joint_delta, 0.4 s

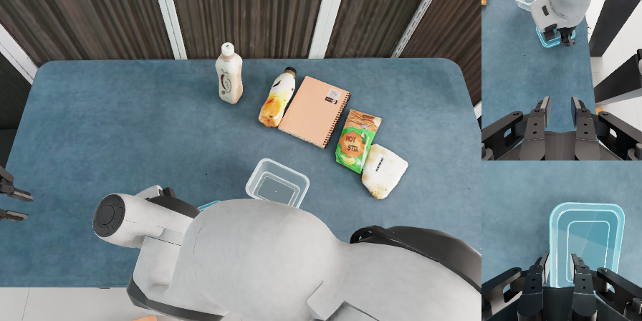R joints 30 26 20 -124 -34 137 7, 365 126 39, 10 -24 -97, 39 -89 26, 27. L joints 1 -15 34 -134 -17 105 85, 368 409 280, -1 -49 -87, -100 1 0, 27. Camera 198 -20 873, 41 3 -91, 3 -100 -2

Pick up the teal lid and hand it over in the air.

R503522493506492523517501 L500500500500500501500501
